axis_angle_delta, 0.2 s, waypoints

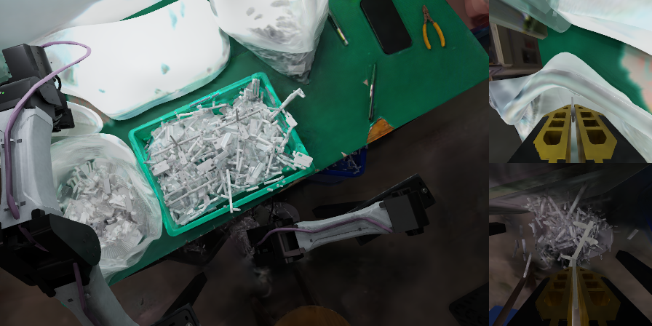R 61 -60 -483, 4 7 -100, 24 -97 -5, 4. L 551 305 70, 31 51 -80, -12 -82 -56, 4. Camera 152 0 749, 15 -8 -99, -48 -88 0

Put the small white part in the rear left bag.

right position: -0.9 -2.7 -1.5; rotation: -0.83 0.52 0.23 4.5; gripper: 0.0
left position: 0.0 0.0 0.0; rotation: -0.38 0.17 -0.91 0.3; gripper: 0.0
